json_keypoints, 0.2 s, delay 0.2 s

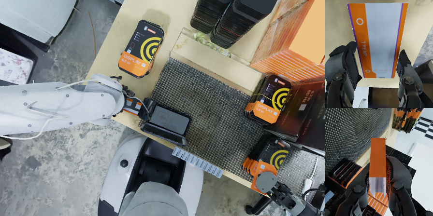R 216 -238 166, 36 80 -48, 0 52 85, 14. L 299 245 50, -1 0 -100, -100 9 1, 52. Camera 337 107 708, -2 -1 -100, 30 -95 0
{"right": {"points": [173.0, -333.6, 223.5, 216.0, -246.6, 150.9, 215.9, -228.8, 180.1]}, "left": {"points": [300.2, 245.0, 169.8, 263.7, 248.2, 50.1, 335.0, 242.0, 49.6]}}

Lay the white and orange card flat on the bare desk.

{"right": {"points": [173.2, -333.7, 223.7, 216.2, -245.6, 152.8, 216.1, -230.0, 178.5]}, "left": {"points": [309.4, 296.4, 162.1, 276.0, 299.6, 42.1, 343.3, 294.2, 42.2]}}
